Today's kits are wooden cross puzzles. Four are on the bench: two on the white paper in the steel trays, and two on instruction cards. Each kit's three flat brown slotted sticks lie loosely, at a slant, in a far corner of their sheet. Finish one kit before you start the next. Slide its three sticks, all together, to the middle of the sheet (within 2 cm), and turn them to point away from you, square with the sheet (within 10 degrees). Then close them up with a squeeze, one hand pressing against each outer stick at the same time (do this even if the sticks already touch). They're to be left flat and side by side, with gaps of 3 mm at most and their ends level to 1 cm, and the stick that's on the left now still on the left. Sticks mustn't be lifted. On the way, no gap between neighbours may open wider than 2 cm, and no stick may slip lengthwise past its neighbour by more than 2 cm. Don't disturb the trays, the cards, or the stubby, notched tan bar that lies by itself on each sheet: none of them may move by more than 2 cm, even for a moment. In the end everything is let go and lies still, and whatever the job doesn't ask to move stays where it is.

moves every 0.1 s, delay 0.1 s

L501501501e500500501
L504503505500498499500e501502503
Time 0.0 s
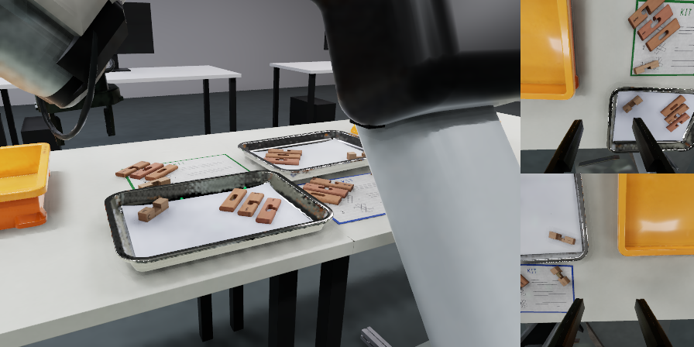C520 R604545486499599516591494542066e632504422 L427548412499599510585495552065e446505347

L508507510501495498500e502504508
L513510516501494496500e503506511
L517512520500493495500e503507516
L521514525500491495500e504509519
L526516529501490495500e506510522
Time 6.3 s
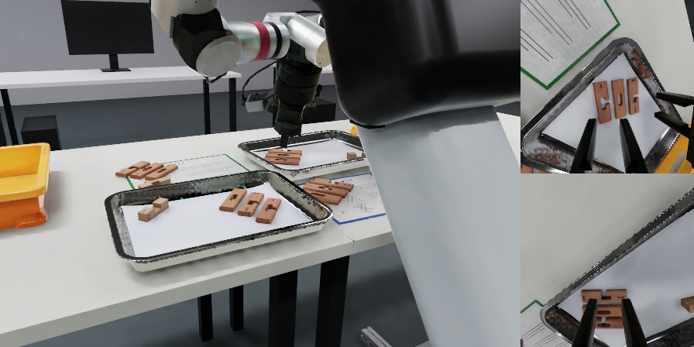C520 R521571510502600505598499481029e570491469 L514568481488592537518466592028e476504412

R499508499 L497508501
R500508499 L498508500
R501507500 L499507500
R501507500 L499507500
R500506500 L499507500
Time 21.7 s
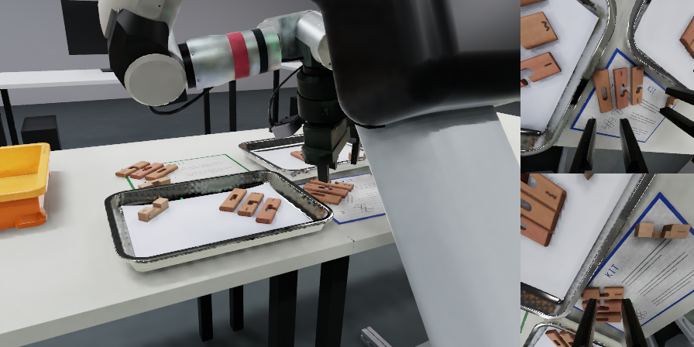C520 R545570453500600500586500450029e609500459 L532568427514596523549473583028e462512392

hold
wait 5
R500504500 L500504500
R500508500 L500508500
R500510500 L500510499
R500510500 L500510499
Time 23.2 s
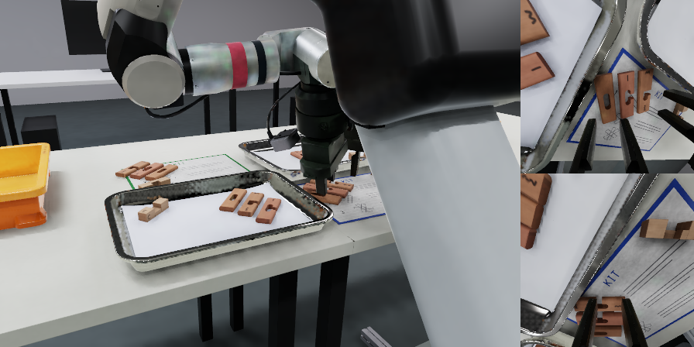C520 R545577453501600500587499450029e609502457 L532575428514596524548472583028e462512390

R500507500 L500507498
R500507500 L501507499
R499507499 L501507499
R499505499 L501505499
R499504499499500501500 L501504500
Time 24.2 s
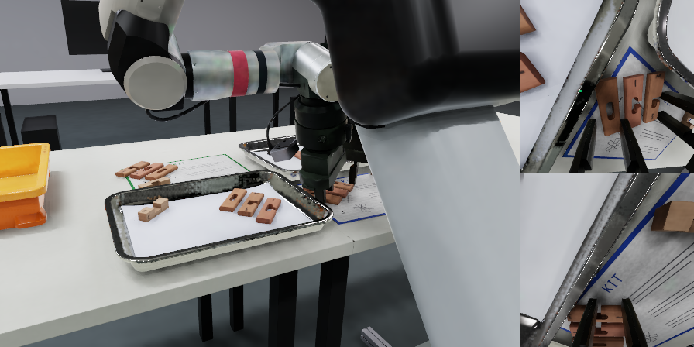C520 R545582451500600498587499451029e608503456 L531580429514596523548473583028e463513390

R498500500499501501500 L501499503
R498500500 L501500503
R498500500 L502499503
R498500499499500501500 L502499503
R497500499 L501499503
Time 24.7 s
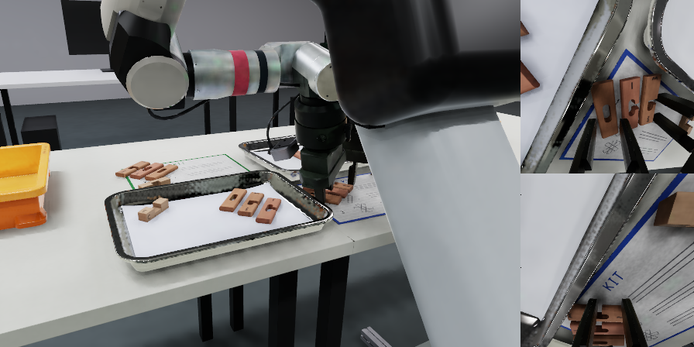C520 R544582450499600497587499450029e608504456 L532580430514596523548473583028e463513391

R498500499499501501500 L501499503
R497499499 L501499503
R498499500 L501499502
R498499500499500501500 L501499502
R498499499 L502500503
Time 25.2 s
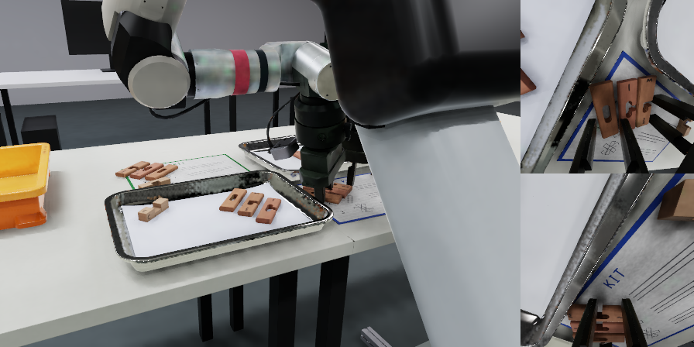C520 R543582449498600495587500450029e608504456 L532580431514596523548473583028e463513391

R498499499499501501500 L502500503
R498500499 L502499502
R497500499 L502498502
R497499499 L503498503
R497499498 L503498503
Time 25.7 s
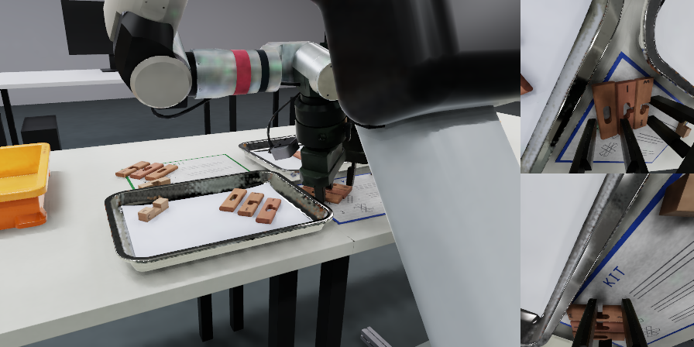C520 R543582449497600494587499450029e608504455 L532581432513596523548473583028e464513392

R497499498 L503498503
R497499498 L502498502
R497499498 L502498502
R497499498 L502498502
R497499498 L502498502
R497499498 L502498502
R497499498 L502498502
R497499498 L502498502
R500499498499501500500 L504498502501502499500
R502499498499503500500 L505498502501503499500
R507499497499506501500 L509498502501506499500
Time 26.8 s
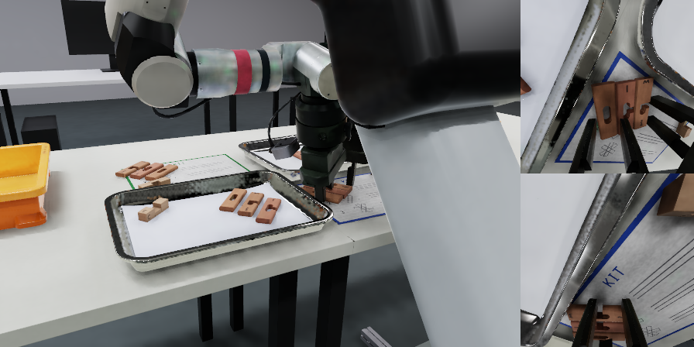C520 R543582449498600494586499449029e608504455 L532580432513596523550474583029e464512392

R511499496500508501500 L512498503501509499500
R513499496500509501500 L513498503501510499500
R509499496499507501500 L510498502501507499500
R510500496499507501500 L511498502501507499500
R511500497500508501500 L512498503500509500500
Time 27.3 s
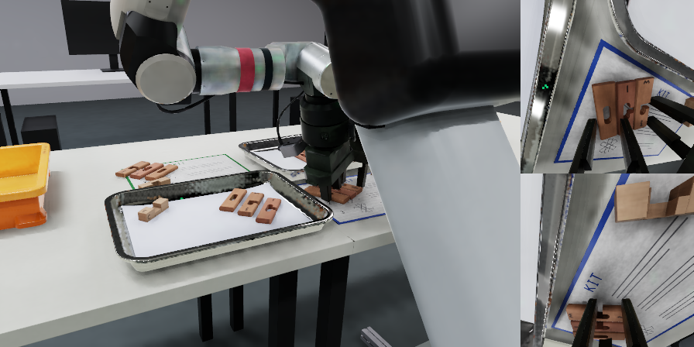C520 R549582447497600494578499437029e614503453 L536581433516596521560473575029e465511395

R513499496500509500500 L513498503500510499500
R509499497500507500500 L511498503501508499500
R509499497500507501500 L511498502501508499500
R511499496499509501500 L513498502501509499500
R512499496499509501500 L513498502501510499500
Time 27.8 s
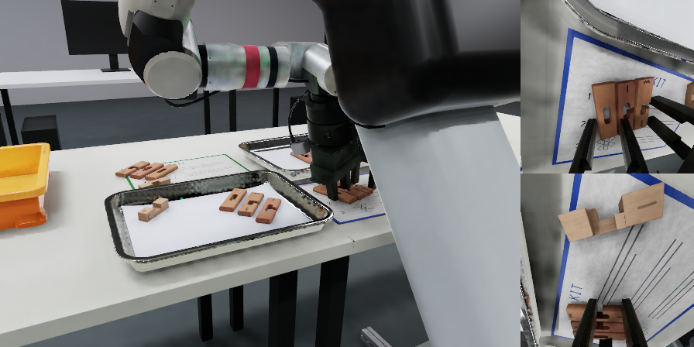C520 R556582446496600495566499425029e621502449 L541581433520596518572473564029e468510400

R508499497500506501500 L511498502500507499500
R509500497500507501500 L511498502500507499500
R511500497500509501500 L512498503501509499500
R512499497500509500500 L514498503501510499500
R508499498500506500500 L511498502500507499500
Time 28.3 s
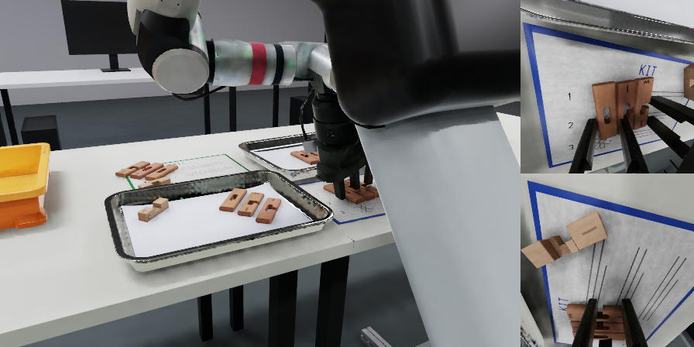C520 R562582444495600496555499416029e627499445 L545580434522596515581473553029e470508404

R508499497500507501500 L511498502500507499500
R510499497500509501500 L513498502501510499500
R513499496500510501500 L515498502501511499500
R507499498500506501500 L510498502500507499500e506493511
R503499499500503501500 L507498501500504499500e503494509
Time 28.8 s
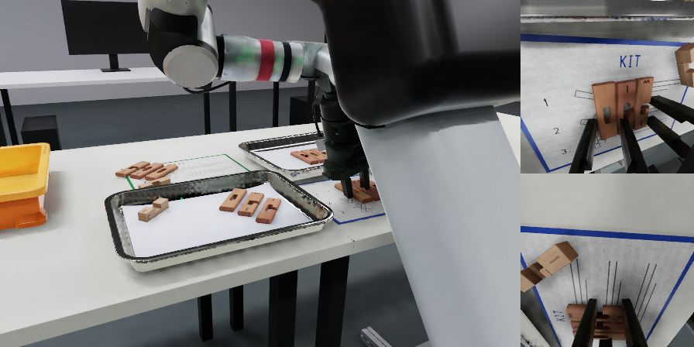C520 R567582442495600496543499410029e632497442 L549580435524596511587473541029e473507407

R502499500500503501500 L506499501501503500500
R501500499 L507499500
R497500500 L506499501
R496500500 L504498501
R496499500 L504498501
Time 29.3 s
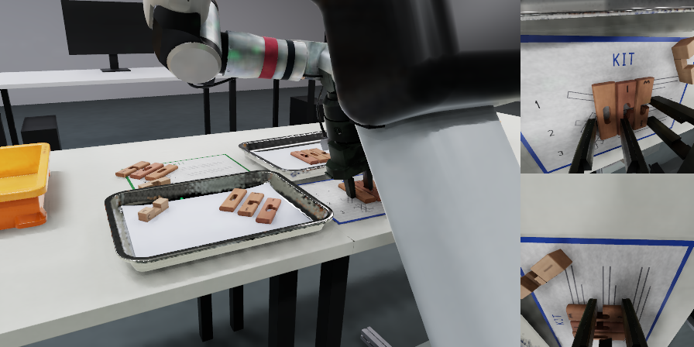C520 R569582442495600496540499409029e633497441 L551581435524596511588474539029e474506409

R496499500 L504498501
R496499500 L504498500
R498499501 L502498499
R500499502 L500499498
R503499502 L498499498
R505499503 L497499496
R506487504 L496487496
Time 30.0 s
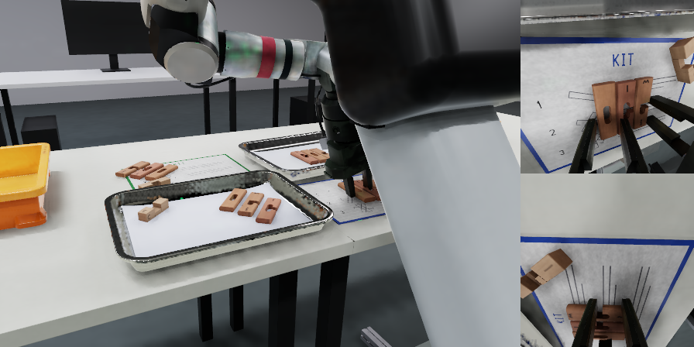C520 R569582442493600496540499408029e634495441 L550580435525596512588472538029e473505409

R505475504 L496476497
R504471504 L498470500
R505471504 L497470499
R504483504 L498483499
R502495503 L499495500e497495505
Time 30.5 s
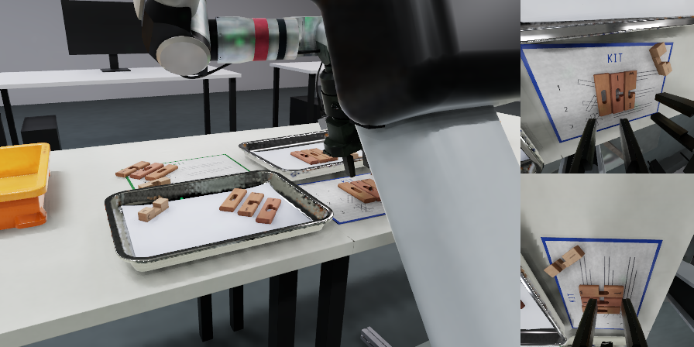C520 R570570443493600496541499409029e637490444 L549568434525596511588472538028e470502411

R502500502 Le498496504
R502500502
R502500502 L499501499
R502500502 L499501498
hold
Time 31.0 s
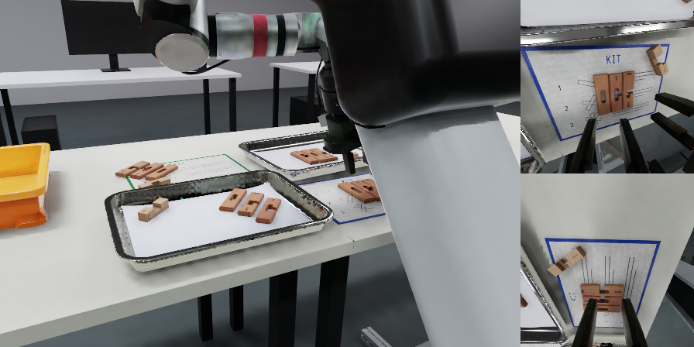C520 R571570443493600496541499409029e638489444 L549568434525596512588472538028e469501412

hold
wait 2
L492500502498497500500e494501497
L470502506495489500500e480504486
L441505510492479501500e463506472
L414508506489472503500e451505458
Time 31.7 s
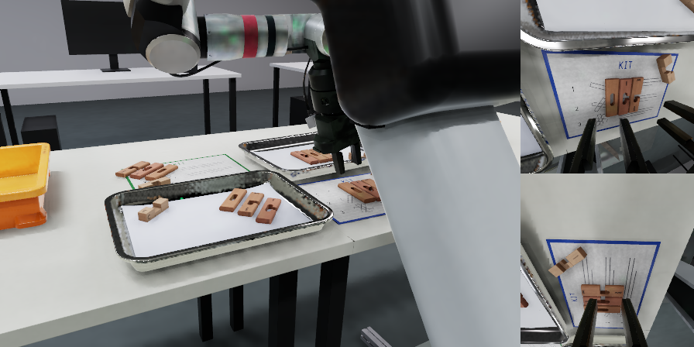C520 R571570443494600496540499409029e638489444 L540568436524597509584475549028e463502408

L396508497488469505500e447501448
L388505486488470507500e449494443
L394501477490474509500e457488446
L414498476493480509500e467486456
L448497482495488505500e481490472
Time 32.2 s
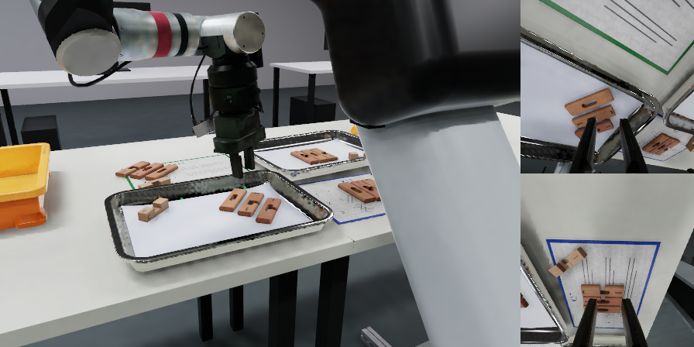C520 R571570443494600496540499409029e638489444 L488570431509600499551496586028e440500385

L480498492498496502500e493496488
L496499499
hold
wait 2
R495501499e497504500
R481504495499498503500e489511502
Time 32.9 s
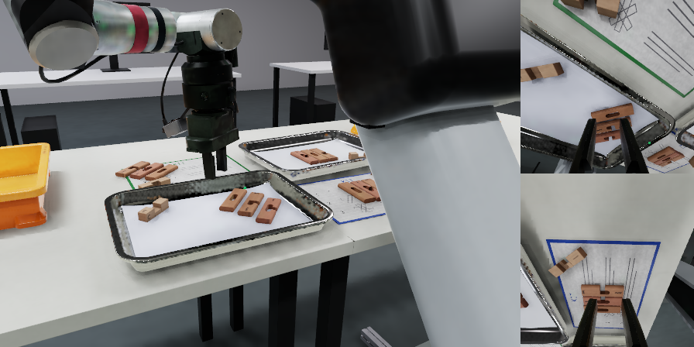C520 R571570443494600496540499408029e636490445 L479569427506600497545500589028e436498379

R461506489498494507500e479520506
R443507483497491510500e467526510
R429505476496487512500e454530514
R420501469497482512500e443530516
R417497462498478512500e433526517
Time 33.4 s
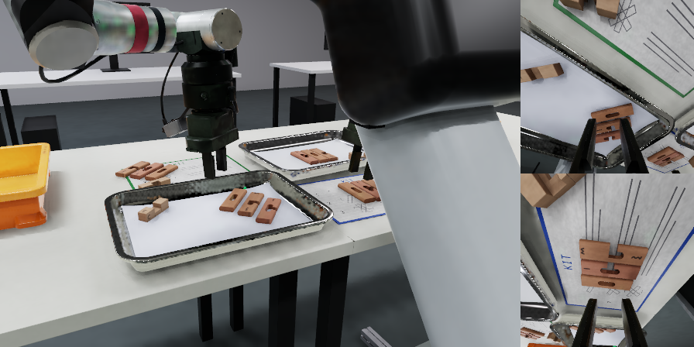C520 R541573433479597488556502417029e617501449 L479569428506600497545500589028e436498379

R418493456501475512500e426518517
R425490453503473511500e422509515
R436489453506471509500e423501511
R449491456509471507500e427494506
R461493461510474506500e436489502
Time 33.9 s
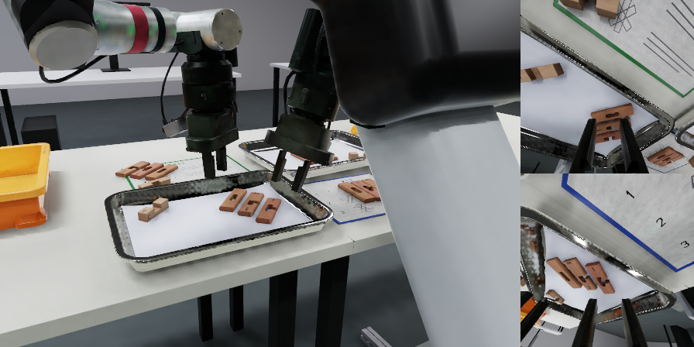C520 R508569413471594482584516448029e585507455 L479569428506600497545500589028e436498379

R472496470510478505500e448487499
R481498479508483504500e462488498
R489499488505489502500e477492498
R496500495502495501500e491496499
hold
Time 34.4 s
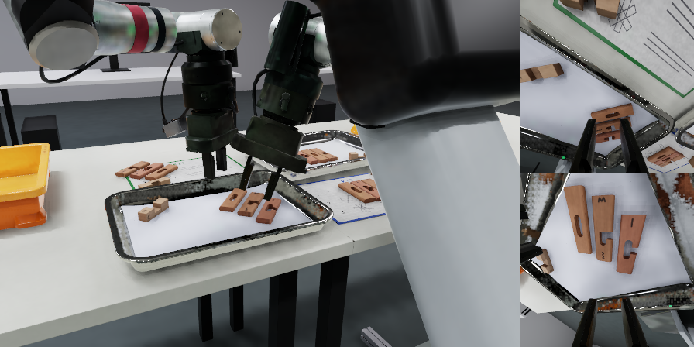C520 R497568401470594485594526477029e564503455 L479569428506600497545500589028e436498378

hold
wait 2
R500504500 L500504499
R500508500 L499508499
R500510501 L500510499
R500509500 L500510499
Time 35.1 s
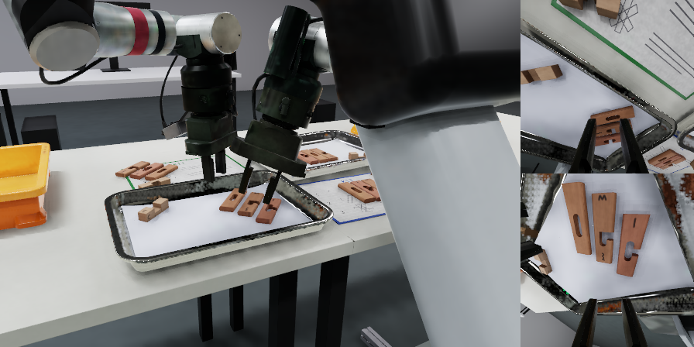C520 R497570401469594485594527478029e564503455 L479571428506600497545500589028e436498378

R500508499500501500500 L500509499
R500508499 L500508499
R500507499 L501507499
R500506499 L501507499
R500506499 L500506499
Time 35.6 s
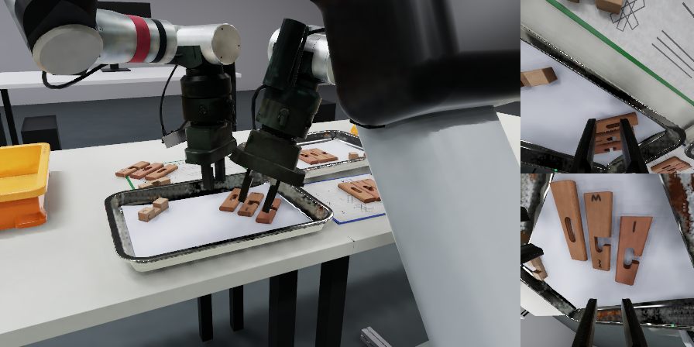C520 R497574402469594486593527477029e564504454 L478575428506600497545500589028e437499378

R500506499 L500506499
R500505499 L501505499
R500504499 L501505499
R500503499 L501503499
R500503499 L500503499
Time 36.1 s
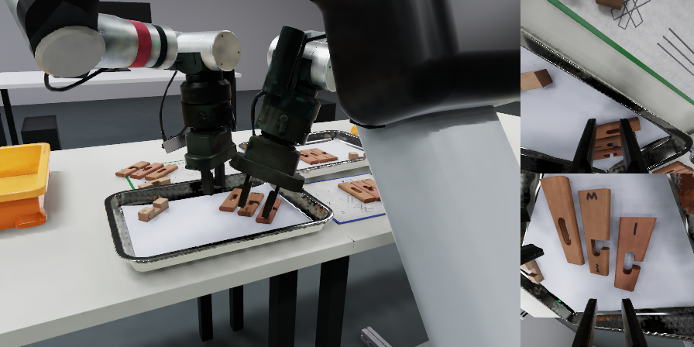C520 R497576402469594486593527477029e564504453 L478578428506600497545500589028e438500378

R500503498 L501503499
R500503498 L501503499
R500502498 L501502499
R500502499 L501502499
R501503499 L501502499
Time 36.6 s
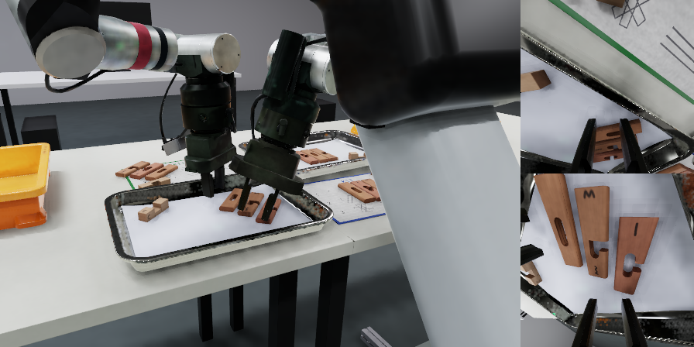C520 R496577402469594486593527477029e564505453 L478579428506600497545500589028e438500377

R501503499 L501503499
R501503499 L501503499
R500503499 L501502499
R500503499 L501502500
R500502498 L501502500
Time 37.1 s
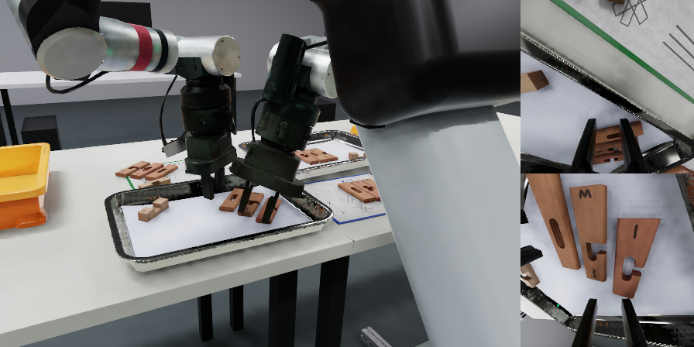C520 R497579402469594486593527477029e565505453 L478580427506600497545500589028e438501377

R500503498 L501502499
R500503498 L500502499
L500502499
hold
hold
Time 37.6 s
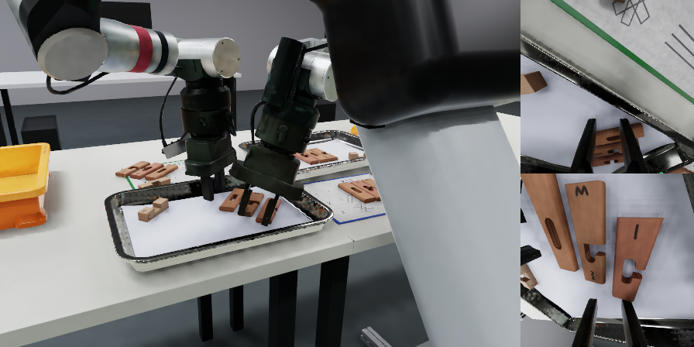C520 R497580402469594486593527477029e565505452 L478580427506600497545500589028e439501377

hold
R501501499 L501501499
R500502500 L501502500
L501502500
R500501500 L500502500
R501502500 L500502500
R501503500 L500502500
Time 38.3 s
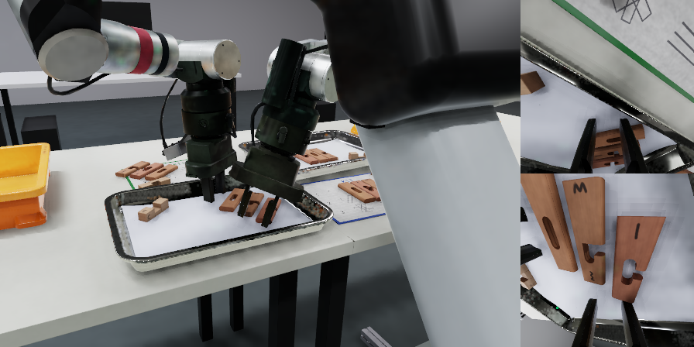C520 R496580402469594486593527477029e565505452 L478581427506600497545500589028e439501377

R500500500 L500500500
L500500500
hold
R500498501
R500497501
R500498501
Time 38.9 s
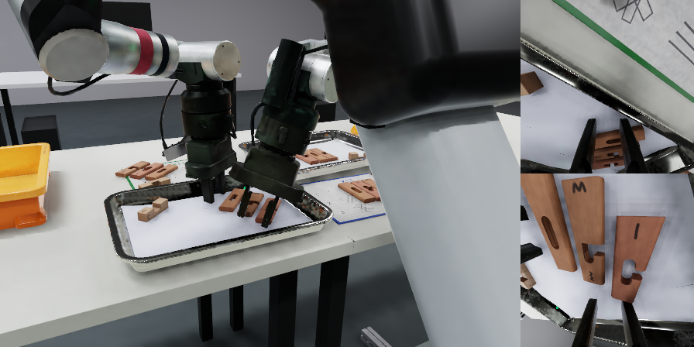C520 R497580402470594486594527477029e565505452 L478581427506600497545500589028e439501377

hold
R499498501 L500499500
R499496501
R500497506
R502499511
R501499510
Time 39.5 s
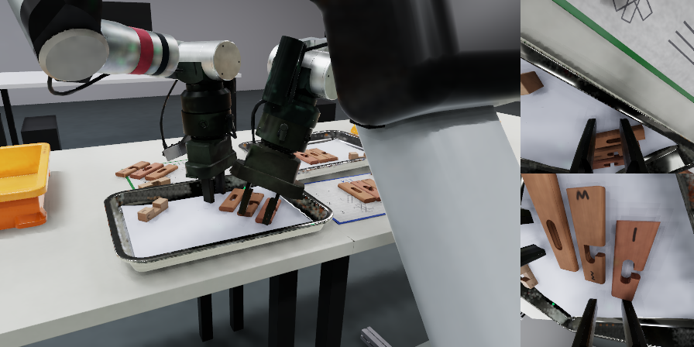C520 R497579403470594486594527477029e565505453 L478581427506600497545500589028e439501377

R500499505
R500499500
R500499498
R505499497501503501500
R511500495501506500500
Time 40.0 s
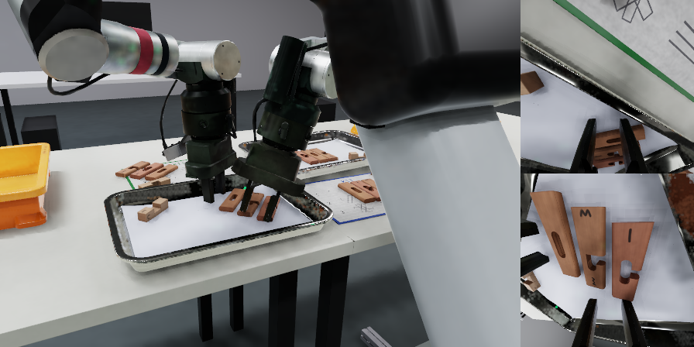C520 R497579405469594486593528476029e566505454 L478581427506600497545500589028e439501377

R511501495501504499500
R510500497501504500500
R513500498502506500500
R511501498501504499500
R505501504501504499500 L501500500
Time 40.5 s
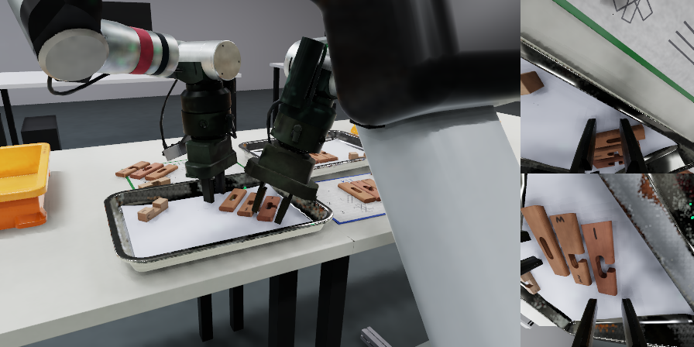C520 R503579403468594492591528469029e570507452 L478581427506600497545500589028e439501377

R502500511501507499500
R501500512501507499500 L501500499
R501499511502506500500
R501499510502506500500
R501500508501505500500 L501501499
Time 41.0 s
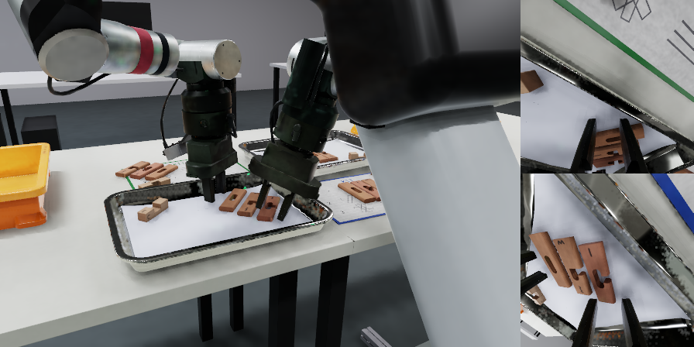C520 R504579408469595498588528460029e572508452 L478581427506600497545500589028e439501377

R500500506500503500500
R498500504 L503501498
R496499504 L505500498
R494499505 L506500498
R494499504 L506500498
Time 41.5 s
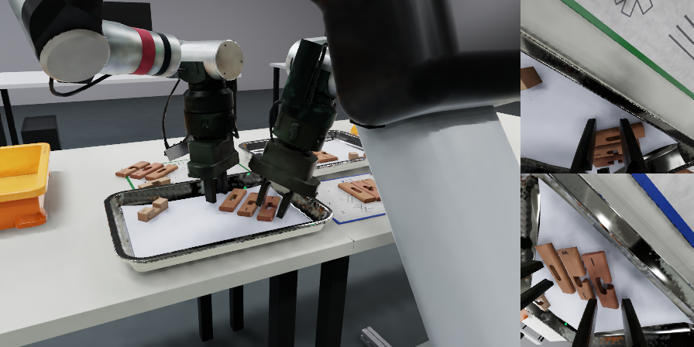C520 R504579411469595499586527457029e572508452 L479581427506600497545500589028e439502377

R495499504 L505500498
R496499503 L504500498
R496500504 L503500498
R497500503 L504501499
R497499503 L504501499
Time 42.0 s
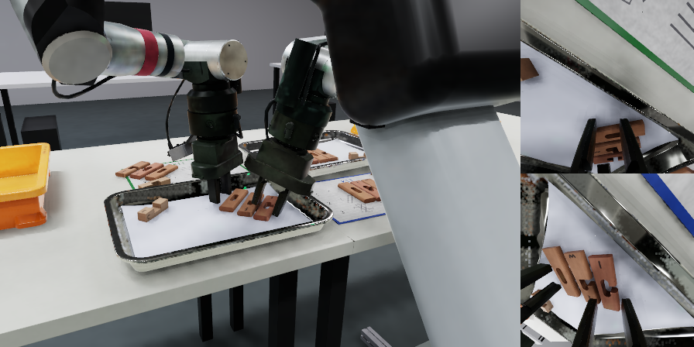C520 R502579412469595499586527457029e571507453 L481581426506600497545500589028e440502377

R497499503 L503500499
R497499503 L502500499
R497500502 L503500499
R497500502 L503500499
R497499502 L503500499
